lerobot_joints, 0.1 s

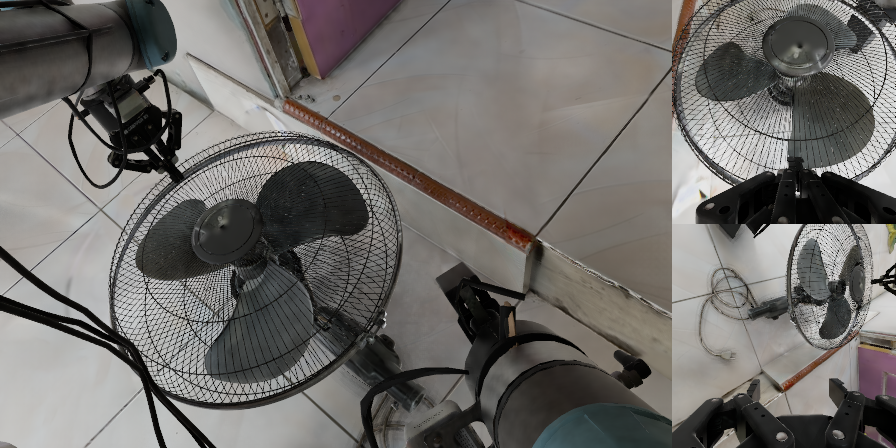R joints 139 -120 147 -149 -108 98, 197 -1 369, 57 18 -80, 63 52 57, 83. L joints 99 -70 104 -111 -101 -39, 486 468 239, -19 -23 -96, -77 64 0, 3. Camera -1 4 873, 51 25 -82, 13 -97 -21
{"right_j1.pos": 138.8, "right_j2.pos": -120.0, "right_j3.pos": 146.8, "right_j4.pos": -149.2, "right_j5.pos": -108.1, "right_j6.pos": 98.4, "right_grip.pos": 95, "left_j1.pos": 99.5, "left_j2.pos": -69.8, "left_j3.pos": 104.3, "left_j4.pos": -111.0, "left_j5.pos": -101.1, "left_j6.pos": -39.1, "left_grip.pos": 4}

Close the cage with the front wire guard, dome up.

{"right_j1.pos": 138.8, "right_j2.pos": -120.0, "right_j3.pos": 146.8, "right_j4.pos": -149.2, "right_j5.pos": -108.1, "right_j6.pos": 98.4, "right_grip.pos": 95, "left_j1.pos": 100.1, "left_j2.pos": -70.8, "left_j3.pos": 101.3, "left_j4.pos": -107.0, "left_j5.pos": -101.0, "left_j6.pos": -38.5, "left_grip.pos": 10}
